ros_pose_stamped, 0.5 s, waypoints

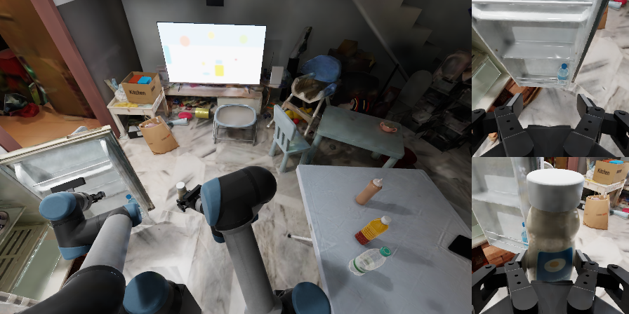R 445 263 772, 51 72 -47, 82 -57 0, 57. L 296 591 933, 50 35 -79, 58 -81 0, 68. Camera -115 -9 1678, 69 2 -72, 5 -100 3
right_pose: {position: {x: 0.4446, y: 0.2633, z: 0.7720}, orientation: {x: -0.759, y: -0.396, z: -0.459, w: 0.237}}
right_gripper: {position: 0.0571}
left_pose: {position: {x: 0.2958, y: 0.5913, z: 0.9327}, orientation: {x: -0.901, y: -0.288, z: -0.310, w: 0.098}}
left_gripper: {position: 0.0680}

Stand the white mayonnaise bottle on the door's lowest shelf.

right_pose: {position: {x: 0.4425, y: 0.2645, z: 0.7692}, orientation: {x: -0.760, y: -0.398, z: -0.456, w: 0.238}}
right_gripper: {position: 0.0176}
left_pose: {position: {x: 0.3878, y: 0.4718, z: 0.8954}, orientation: {x: -0.930, y: -0.042, z: -0.365, w: -0.029}}
left_gripper: {position: 0.0682}
